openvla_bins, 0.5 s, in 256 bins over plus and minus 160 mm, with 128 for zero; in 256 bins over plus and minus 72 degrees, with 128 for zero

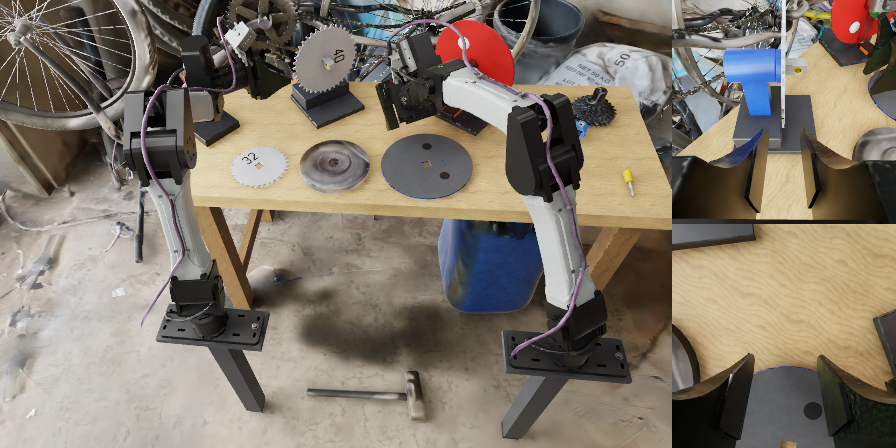R 148 -237 1125, -23 -5 97, 92 -34 20, 61. L -121 -333 1105, 87 -40 29, 50 66 -57, 31. Camera 1332, -6 -62 -78

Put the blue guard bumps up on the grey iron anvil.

132 136 139 127 129 129 177 128 128 128 128 128 128 93
